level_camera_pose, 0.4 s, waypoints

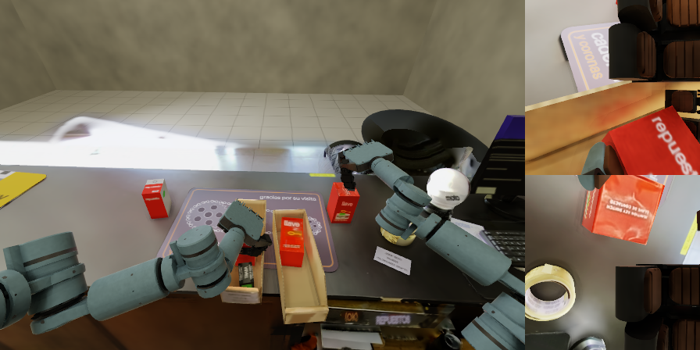R 303 455 612, 20 98 -4, -30 2 -95, 96, tips -75 -58 118, -102 -166 116, -80 -182 111, -14 -82 62, 5 -92 53. L -67 564 437, -49 87 -11, -11 6 99, 53, tips -69 73 107, -84 142 115, -57 147 113, -12 83 62, 8 92 53. Base. Camera 646, 0 59 81, 100 0 0
R576614403520598496470502405096t500500500i500500500m500500500r500500500l500500500 L483641359451587489489506599053t500500500i500500500m500500500r500500500l500500500 B500500500

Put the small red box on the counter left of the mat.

R576614403520598496470502405100 L483641359451586489490507599024r500500499
